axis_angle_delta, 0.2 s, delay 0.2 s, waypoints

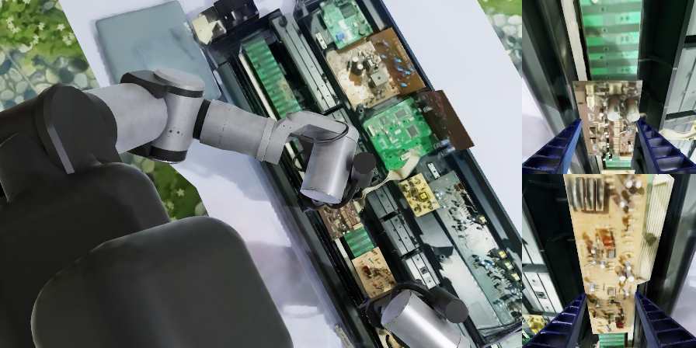R 353 -159 62, 8 9 -99, -100 4 -8, 62. L 349 56 63, 7 -9 -99, 100 -4 8, 69. Camera 151 -15 1227, 8 15 -99, 89 -45 0

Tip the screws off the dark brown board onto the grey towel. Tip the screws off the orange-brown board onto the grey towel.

right position: 0.0 0.4 1.0; rotation: -0.59 -0.30 0.75 0.4; gripper: 2.1
left position: -0.3 0.4 1.2; rotation: -0.15 0.80 0.58 0.3; gripper: 2.9
